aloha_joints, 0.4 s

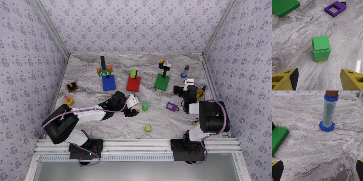R joints -3 88 21 41 2 -1, 379 -331 70, 89 -9 -45, -8 -100 4, 93. L joints -48 83 31 14 19 13, 222 0 81, 29 -76 -58, -93 -37 1, 54. Camera -169 -1 957, 50 0 -86, 0 -100 -1
[-0.829, 1.449, 0.548, 0.248, 0.332, 0.233, 0.58, -0.053, 1.540, 0.359, 0.721, 0.038, -0.017, 1.00]

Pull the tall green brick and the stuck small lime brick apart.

[-0.926, 1.505, 0.547, 0.345, 0.170, 0.123, 0.57, -0.053, 1.540, 0.359, 0.721, 0.038, -0.017, 1.00]
